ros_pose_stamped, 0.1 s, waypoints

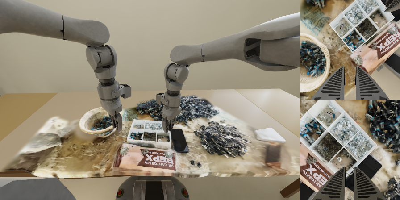R 246 -80 87, -1 0 -100, 65 -76 -1, 23. L 195 183 161, 0 0 -100, -71 -70 0, 32. Base. Camera -230 25 598, 84 0 -55, 0 -100 0
right_pose: {position: {x: 0.2460, y: -0.0797, z: 0.0865}, orientation: {x: -0.939, y: -0.344, z: 0.004, w: 0.004}}
right_gripper: {position: 0.0233}
left_pose: {position: {x: 0.1954, y: 0.1834, z: 0.1610}, orientation: {x: 0.923, y: -0.385, z: -0.001, w: 0.002}}
left_gripper: {position: 0.0322}
base: {forward: 0.0000, left: 0.0000, turn_left: 0.000}

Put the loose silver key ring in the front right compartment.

right_pose: {position: {x: 0.2360, y: -0.0596, z: 0.0765}, orientation: {x: -0.927, y: -0.376, z: -0.005, w: 0.002}}
right_gripper: {position: 0.0183}
left_pose: {position: {x: 0.1952, y: 0.1838, z: 0.1606}, orientation: {x: 0.923, y: -0.384, z: -0.002, w: 0.001}}
left_gripper: {position: 0.0336}
base: {forward: -0.0003, left: -0.0002, turn_left: 0.000}
